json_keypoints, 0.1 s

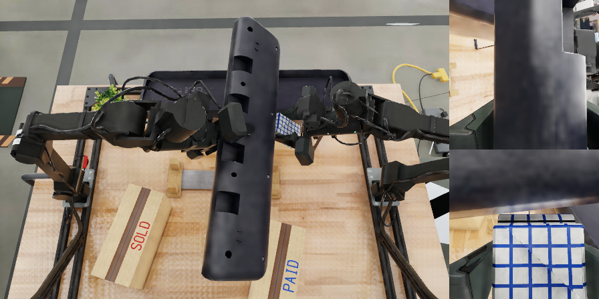R 83 -112 277, 16 87 -46, 98 -20 -4, 54. L 19 -20 372, 28 -82 -50, -9 -54 84, 55. Camera -305 13 1015, 41 0 -91, 0 -100 0
{"right": {"points": [63.7, -217.2, 331.6, 46.4, -104.9, 278.1, 118.9, -119.7, 275.0]}, "left": {"points": [-14.7, 78.5, 431.9, 15.4, -40.2, 403.9, 22.1, -0.1, 341.0]}}

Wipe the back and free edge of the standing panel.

{"right": {"points": [81.6, -218.0, 333.0, 71.1, -107.2, 278.8, 129.8, -118.9, 276.8]}, "left": {"points": [-15.6, 78.2, 430.3, 14.8, -36.5, 395.5, 20.3, -4.2, 345.3]}}
